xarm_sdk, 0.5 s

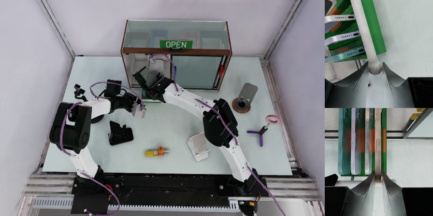R 428 58 138, 79 -3 -61, -2 -100 1, 9. L 409 154 55, 38 -68 -62, -65 28 -71, 19. Camera -169 6 955, 51 2 -86, 2 -100 -2
right.set_servo_cartesian([427.7, 57.9, 138.1, 179.0, -52.6, -0.6])
right.set_gripper_position(89)
left.set_servo_cartesian([408.6, 153.8, 55.2, -131.5, -19.6, -134.4])
left.set_gripper_position(185)

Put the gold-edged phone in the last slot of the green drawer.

right.set_servo_cartesian([429.1, 55.0, 125.1, 179.5, -53.1, -1.5])
right.set_gripper_position(0)
left.set_servo_cartesian([407.7, 154.2, 57.2, -131.5, -20.3, -134.2])
left.set_gripper_position(0)
